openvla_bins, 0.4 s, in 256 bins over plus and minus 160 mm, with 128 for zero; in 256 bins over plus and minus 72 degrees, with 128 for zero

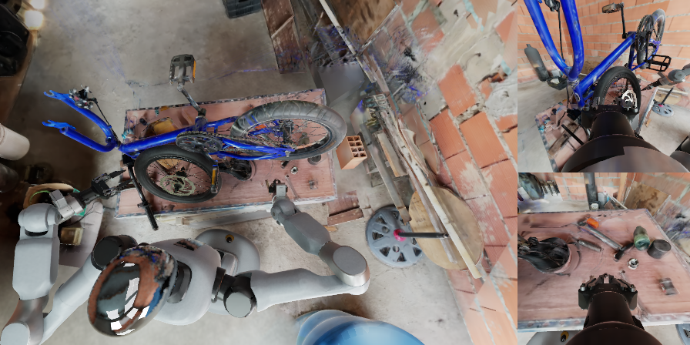R 92 41 1268, -2 -40 92, 100 -3 1, 13. L -530 12 974, 66 -49 57, 70 68 -21, 49. Camera 1269, -1 -28 -96

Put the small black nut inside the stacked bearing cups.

161 118 131 128 128 128 17 128 128 128 128 128 128 126
